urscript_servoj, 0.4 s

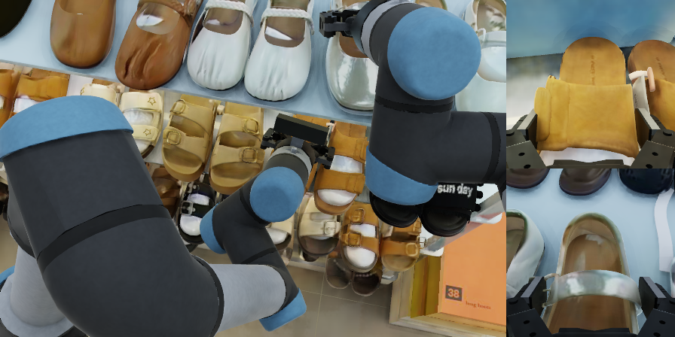R joints -171 -90 105 -150 -87 -3, 589 -39 726, 69 16 -71, 23 -97 0, 70. L joints -232 -62 131 -195 -61 -34, 541 7 399, 70 -10 -71, -13 -99 1, 69. Camera 114 24 1300, 35 7 -93, 20 -98 0
servoj([-2.9883, -1.5760, 1.8401, -2.6135, -1.5170, -0.0528]) # right
rq_move(46) # right
servoj([-4.0467, -1.0748, 2.2806, -3.4059, -1.0586, -0.5998]) # left
rq_move(48) # left

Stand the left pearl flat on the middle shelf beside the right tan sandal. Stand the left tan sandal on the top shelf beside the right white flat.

servoj([-2.9896, -1.5886, 1.8329, -2.6007, -1.5169, -0.0549]) # right
rq_move(166) # right
servoj([-4.0543, -1.0956, 2.2889, -3.3909, -1.0530, -0.6061]) # left
rq_move(165) # left
